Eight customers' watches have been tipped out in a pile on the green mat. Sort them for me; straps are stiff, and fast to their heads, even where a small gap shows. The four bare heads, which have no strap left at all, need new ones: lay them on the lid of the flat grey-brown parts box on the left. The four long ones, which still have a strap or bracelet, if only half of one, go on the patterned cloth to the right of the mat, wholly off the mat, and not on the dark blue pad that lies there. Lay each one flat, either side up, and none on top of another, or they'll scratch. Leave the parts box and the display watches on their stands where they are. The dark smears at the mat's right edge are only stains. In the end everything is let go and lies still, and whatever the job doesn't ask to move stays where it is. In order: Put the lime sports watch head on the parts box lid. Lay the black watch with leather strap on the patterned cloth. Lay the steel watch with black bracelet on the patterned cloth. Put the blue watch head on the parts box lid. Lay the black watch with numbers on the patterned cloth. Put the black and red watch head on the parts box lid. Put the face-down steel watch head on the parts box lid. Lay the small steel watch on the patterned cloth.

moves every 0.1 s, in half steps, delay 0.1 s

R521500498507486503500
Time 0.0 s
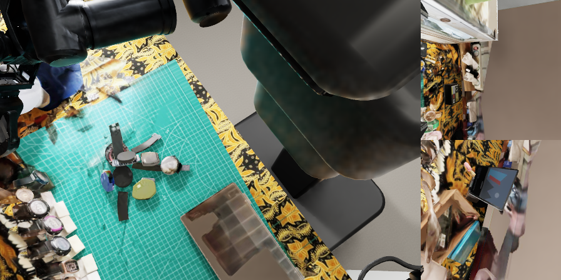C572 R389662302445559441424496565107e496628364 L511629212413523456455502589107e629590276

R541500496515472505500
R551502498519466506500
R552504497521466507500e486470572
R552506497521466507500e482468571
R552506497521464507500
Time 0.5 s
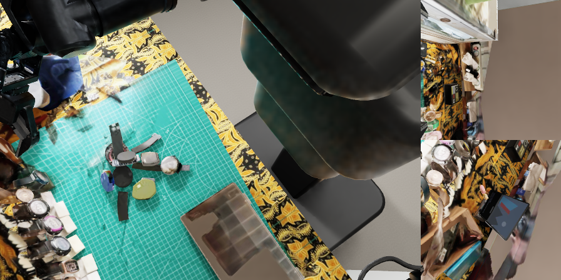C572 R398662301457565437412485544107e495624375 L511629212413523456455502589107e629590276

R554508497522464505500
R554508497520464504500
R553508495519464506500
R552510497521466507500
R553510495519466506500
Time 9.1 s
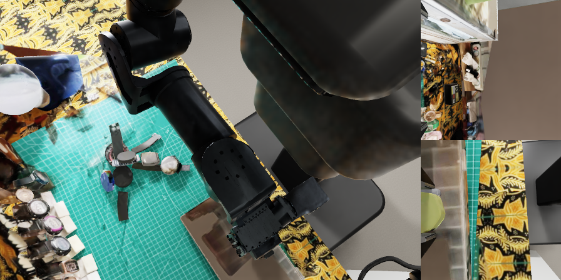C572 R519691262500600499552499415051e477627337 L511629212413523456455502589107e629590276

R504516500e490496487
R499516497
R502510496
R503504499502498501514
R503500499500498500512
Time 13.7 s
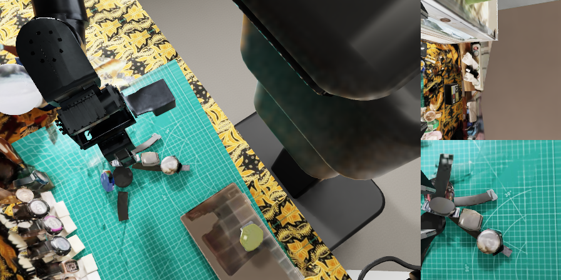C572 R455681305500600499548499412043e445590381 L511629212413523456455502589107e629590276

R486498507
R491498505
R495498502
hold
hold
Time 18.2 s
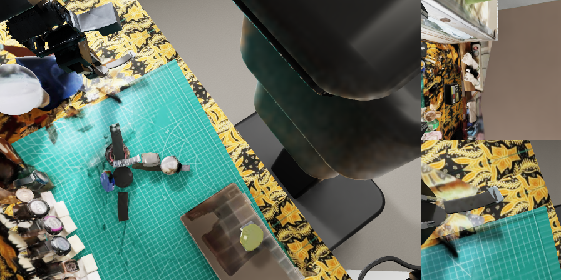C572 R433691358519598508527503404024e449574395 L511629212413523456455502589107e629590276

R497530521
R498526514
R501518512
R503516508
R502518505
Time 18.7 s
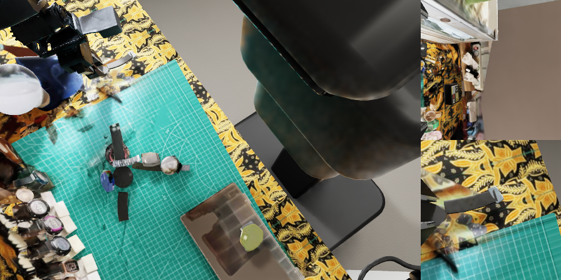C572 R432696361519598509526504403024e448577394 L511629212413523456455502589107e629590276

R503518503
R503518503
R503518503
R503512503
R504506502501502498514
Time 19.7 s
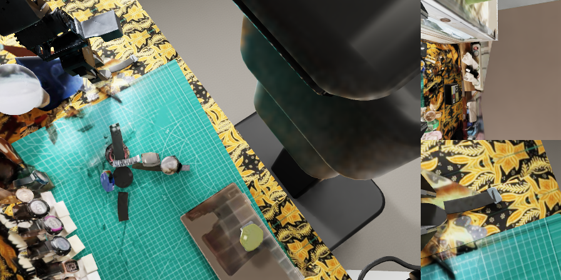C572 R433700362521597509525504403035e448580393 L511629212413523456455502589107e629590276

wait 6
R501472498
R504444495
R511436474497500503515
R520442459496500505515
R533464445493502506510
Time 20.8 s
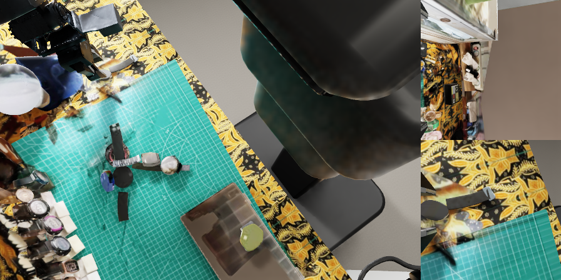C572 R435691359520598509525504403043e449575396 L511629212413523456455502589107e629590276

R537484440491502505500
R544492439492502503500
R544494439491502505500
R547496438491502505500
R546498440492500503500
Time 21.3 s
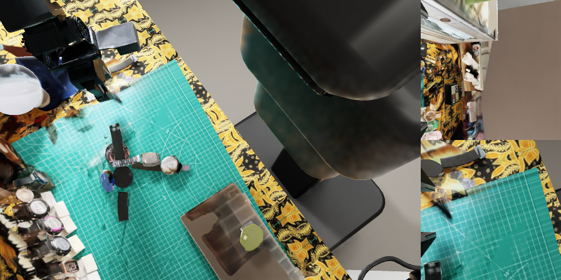C572 R443687343514599502522499402049e450573398 L511629212413523456455502589107e629590276

R547498438492500503500
R545498437491502505500
R548498436491502505500
R550498437491502505500
R551498435491502505500
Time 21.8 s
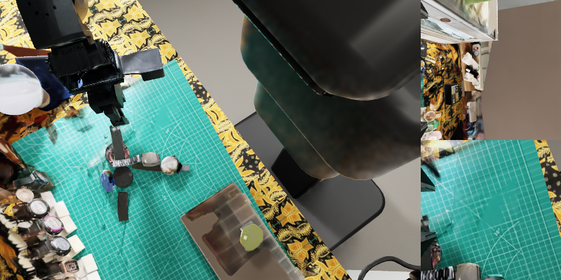C572 R452687328507600495520494402049e451578396 L511629212413523456455502589107e629590276

R548498440492500503500
R535498461494500499500
R527498468496500500500
R522500470497500503500e511526494
R528498466496500500500e511528494
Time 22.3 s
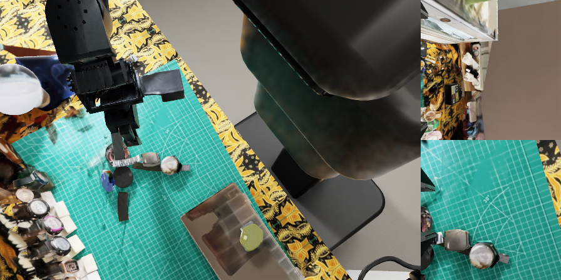C572 R459687316503599490519490402049e451584393 L511629212413523456455502589107e629590276

R523500473496502500500
R514498482
R513498486
R513498486497500501500
R514498484
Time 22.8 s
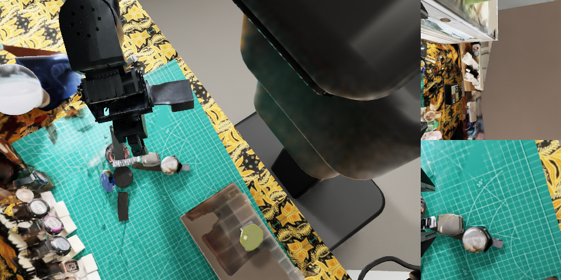C572 R462686311502599488519488402049e453589392 L511629212413523456455502589107e629590276

R515498487
R513498486498500499500
R511498485
R510500493
R506500496
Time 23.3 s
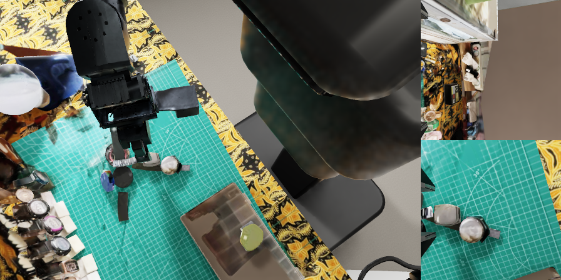C572 R464686308502599487518487403049e453591390 L511629212413523456455502589107e629590276

hold
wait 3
R502528495497500501500
R502558490
R504558495
R504546495
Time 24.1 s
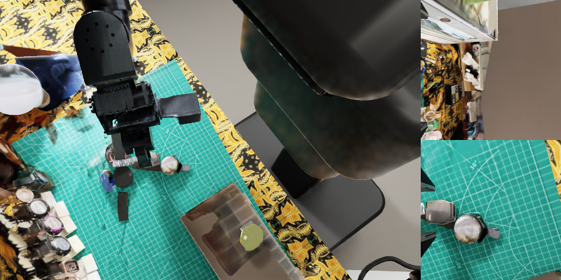C572 R465693307501599486518486403049e454595388 L511629212413523456455502589107e629590276

R501544494
R502534496
R503520499
R502508501498500499460
R502504501498500499460
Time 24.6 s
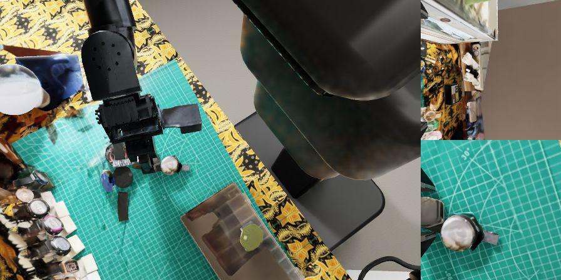C572 R465701305501599485518485403043e455600385 L511629212413523456455502589107e629590276

R498502504501500498463
R498502504503500499466
R498502504502500501466
R498502504500500500466
R498478504
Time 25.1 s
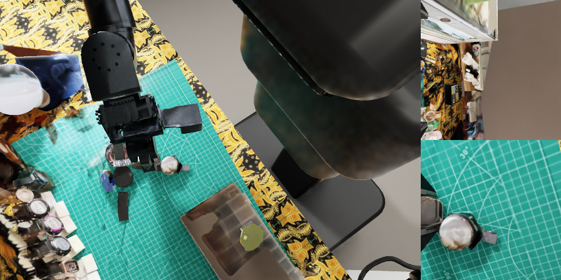C572 R465701305502599485519485403036e455599386 L511629212413523456455502589107e629590276

R498456504
R493430512
R487416520
R486446516
R491480505
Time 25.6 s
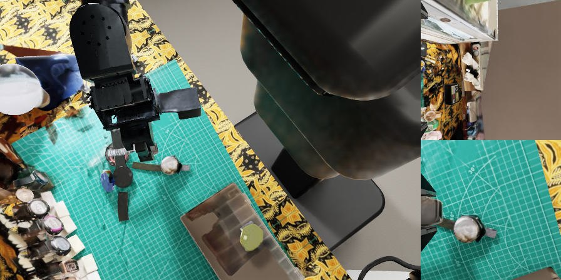C572 R465688308503599485518485403036e453592391 L511629212413523456455502589107e629590276

R497498501
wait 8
R490498528501512498490
R479498557503524497490
R478502569506524496490
R484502567504522495490
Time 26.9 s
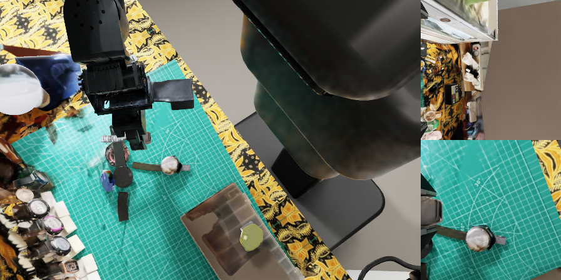C572 R462686315502599486508486401036e454585395 L511629212413523456455502589107e629590276

R480502570504524495490
R479502574504524495490
R479502574504526495490
R478504575504526495490
R479504574504524495490
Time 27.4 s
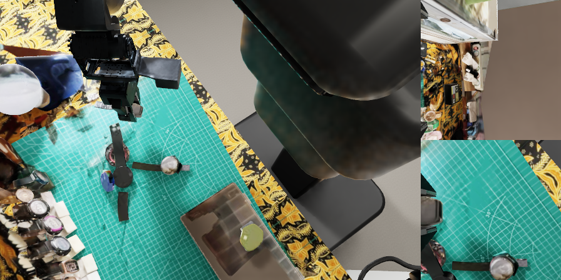C572 R456686331504599487485488402036e455573401 L511629212413523456455502589107e629590276

R475508576506524496490
R474510578506526496490
R477510577506526496490
R477510577506526496490
R479512578506526496490
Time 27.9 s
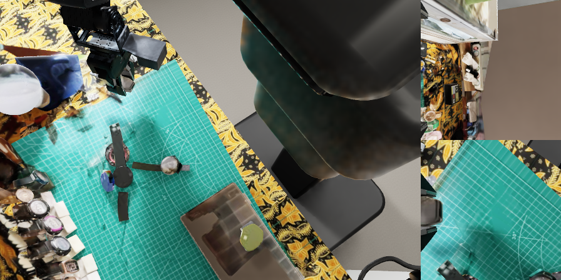C572 R450688348505599488462491408036e455564404 L511629212413523456455502589107e629590276

R480512576504524495490
R480512576505524493490
R476512579507526494490
R476512575506526496490
R479516572504524495490
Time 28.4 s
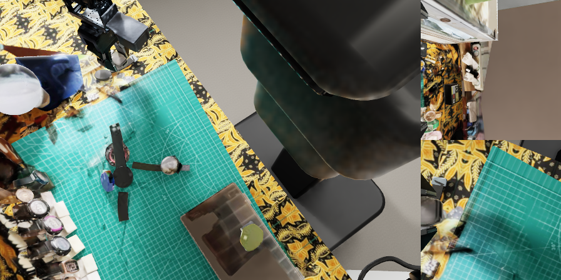C572 R445690365508599490441496419036e456558405 L511629212413523456455502589107e629590276

R482520566504520495490
R485520559503518497490
R490518543503514497490
R498512525503508497490
R501518513
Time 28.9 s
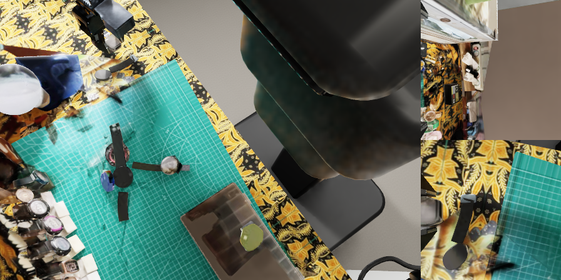C572 R440694379509599491429500430036e456559405 L511629212413523456455502589107e629590276

R502524510
R502524510
R503520508
R504518506
R504516506
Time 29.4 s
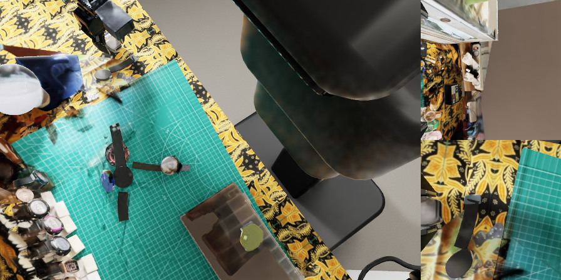C572 R439698380509599491428500430036e456563405 L511629212413523456455502589107e629590276

R504516506
R505518504
R505512502500498500514
R504506502498498499512
R503502503500500500510
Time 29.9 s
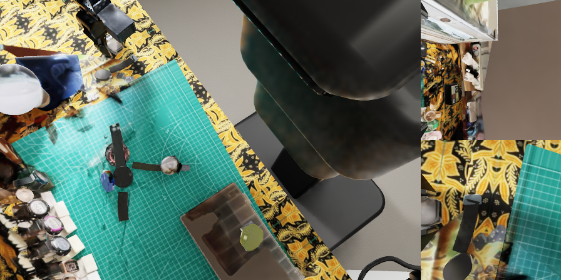C572 R440701380509599491429500430040e456565405 L511629212413523456455502589107e629590276

R503502503
R506502501
R505502502
R505502504
R505502504
R505502504
R503502503
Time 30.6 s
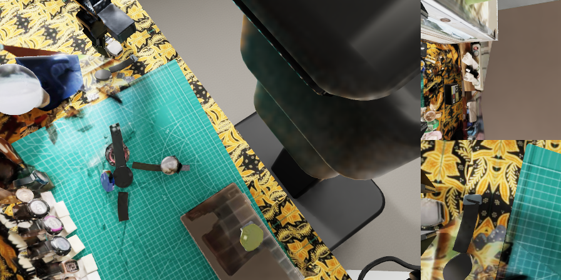C572 R440701380508599491429500430046e456565405 L511629212413523456455502589107e629590276

hold
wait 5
R503474499
R502446496
R498424486500500500488
R496414470500500500488
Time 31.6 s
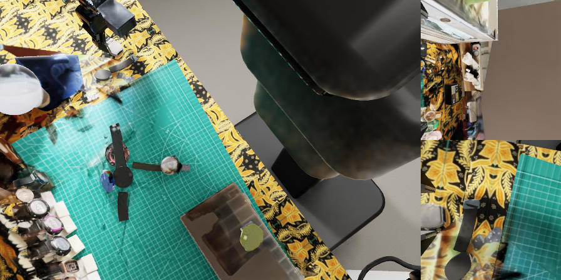C572 R441695380510599491428501430044e456560405 L511629212413523456455502589107e629590276

R495438447501502503491
R495464432500506504500
R501478424499506502500
R499486423501504503500
R499494417501504503500
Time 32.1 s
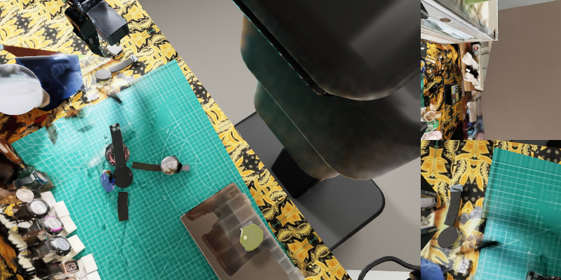C572 R441684368508599493426501433034e457553406 L511629212413523456455502589107e629590276

R503496414499506502500
R502496416497506501500
R502496416499506502500
R501496418498506504500
R502494411498504504500
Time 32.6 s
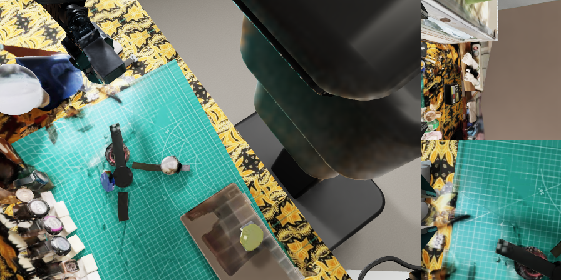C572 R441683350506600495421502438034e454563403 L511629212413523456455502589107e629590276

R500494415499504502500
R501494413497504501500
R502496416499506502500
R503496414499506502500
R503494414498504504500
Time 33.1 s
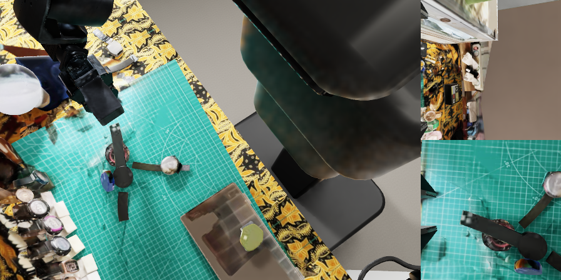C572 R441683332504600498418502443034e452578397 L511629212413523456455502589107e629590276

R502494416498506504500e499572454
R507496415499506502500e497572446
R507498420500506500500
R502498420500506500500
R498496425501506503500
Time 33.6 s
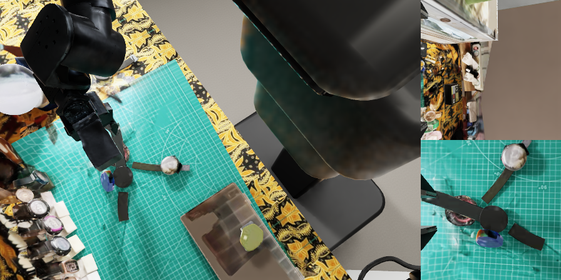C572 R443683313502600499415501447034e450595384 L511629212413523456455502589107e629590276

R499494434
R499496447499502502500
R496496459
R499498467499504502500
R497496472
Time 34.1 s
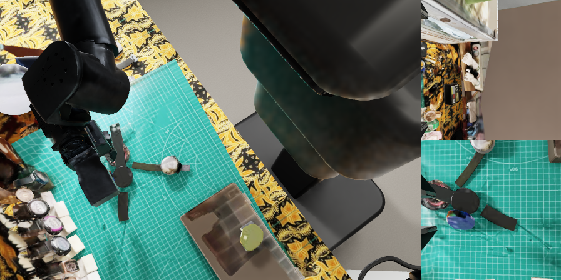C572 R443682300501600500413501450034e448602372 L511629212413523456455502589107e629590276

R499498478
R497498481501502503500
R498498484
R499498488e507512490
R496498489e508512492
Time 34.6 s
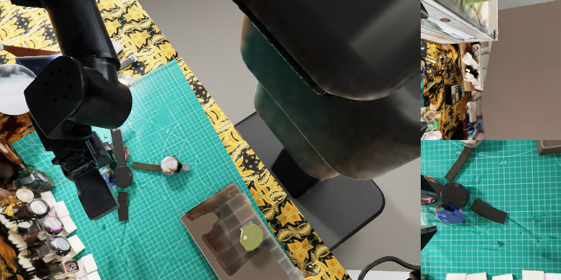C572 R443682295500600500413500451034e448604366 L511629212413523456455502589107e629590276

R501500487
R501498487
R497498492
hold
hold
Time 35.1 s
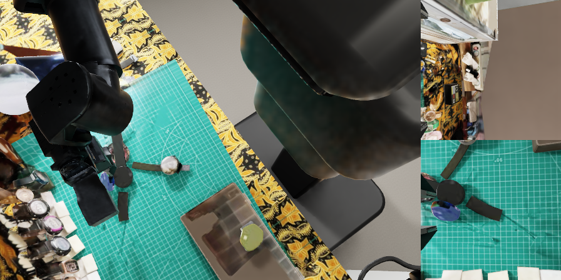C572 R443682293500600500413500451034e448605365 L511629212413523456455502589107e629590276

hold
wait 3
R500502500500486496528
R498506499498470490528
R493510506497464488519
R490510509499464488505
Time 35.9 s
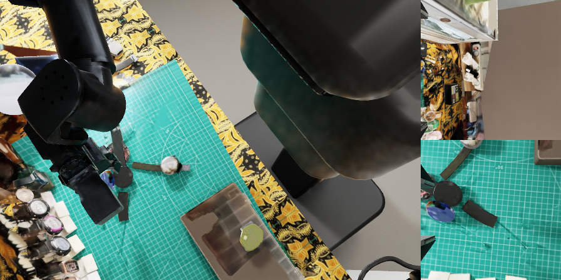C572 R444683292505600498421503439058e447603367 L511629212413523456455502589107e629590276

R489508506498466490500
R489508504496466489500
R491508505497464488500
R489508506498464490500
R489508504498466490500
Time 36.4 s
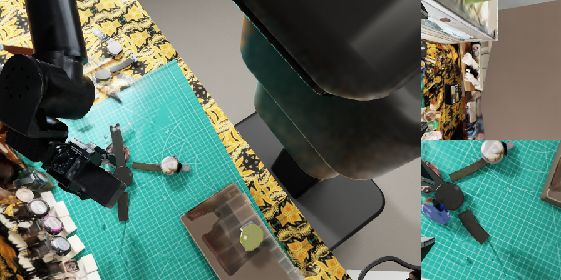C572 R443685292517599499447508416061e444598370 L511629212413523456455502589107e629590276

R491510505499464488500
R490510502496464489500
R491508500496464489500
R494508499497464488500
R494508499497464488500
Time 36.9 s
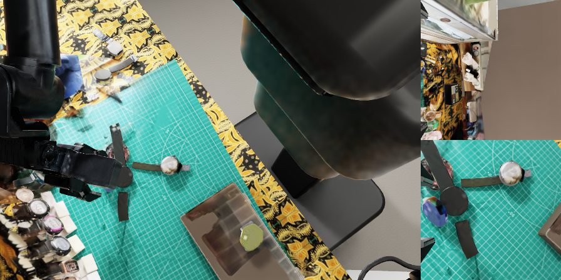C572 R442688292527596503480509403061e441596366 L511629212413523456455502589107e629590276

R494510499496466489500
R495510498496466489500
R496510498497464488500
R496508498499462488500
R496508498498464490500
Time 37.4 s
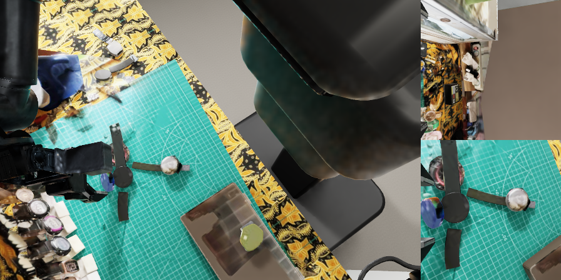C572 R442690293536593511514506401061e440597356 L511629212413523456455502589107e629590276

R495510496496464489500e505514439
R497514497496466489500
R500516496496470489500
R507530499498482495500
R510544502
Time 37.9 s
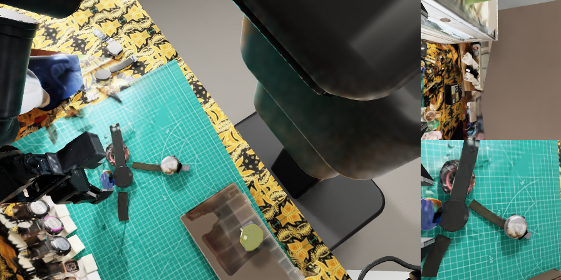C572 R442694293539590519543500410061e441600341 L511629212413523456455502589107e629590276

R515534506
R513520506
R505508502499502497460
R504504502499500497460
R504502502500500500460
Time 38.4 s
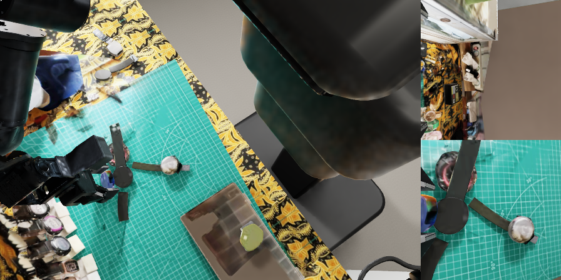C572 R444699294540590520544500410047e443602336 L511629212413523456455502589107e629590276

R504500500500500500460
R504500502501500498460
R502502501501500498460
R502482501
R503462499
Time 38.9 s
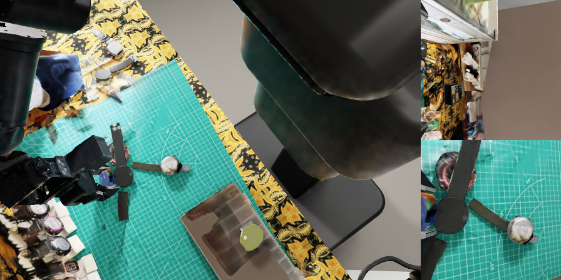C572 R444699294540589520544500410044e442602337 L511629212413523456455502589107e629590276

R511442496
R519430491
R516454494
R505482498
hold
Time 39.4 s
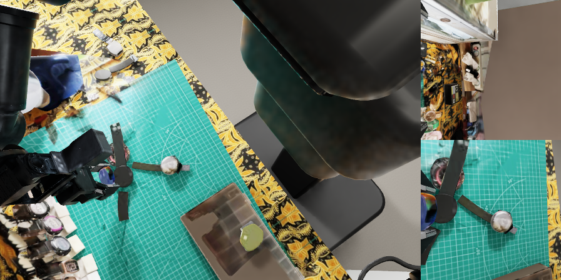C572 R447687293540589520545500410044e439598346 L511629212413523456455502589107e629590276

hold
hold
R525498483495500507490
R549500467492498514490
R561498466491496511490
R560500467491496511490
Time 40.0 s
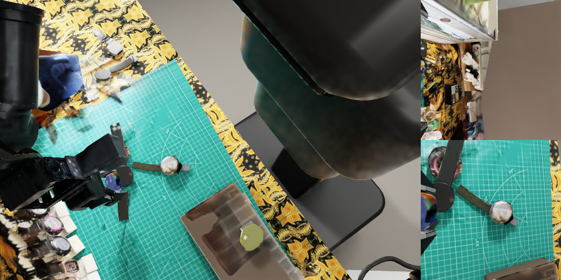C572 R452687288534593518545501411044e440599349 L511629212413523456455502589107e629590276

R562500464490496513490
R566498464490496513490
R566498464490496513490
R570500461490496513490
R571500463491496511490
